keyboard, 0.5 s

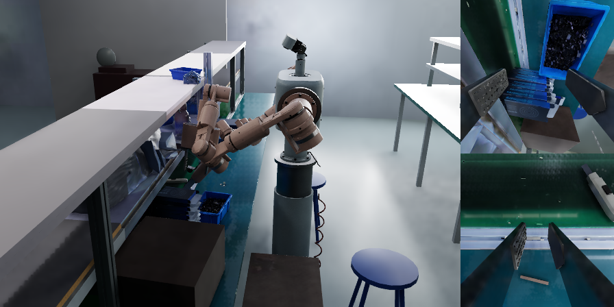R -204 829 1809, -64 76 9, 14 1 99, 30. L -143 661 1618, -16 98 -13, 98 13 -17, 82. Camera 873, 0 34 94, 100 0 0

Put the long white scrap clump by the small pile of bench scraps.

R> a4 f8 s2
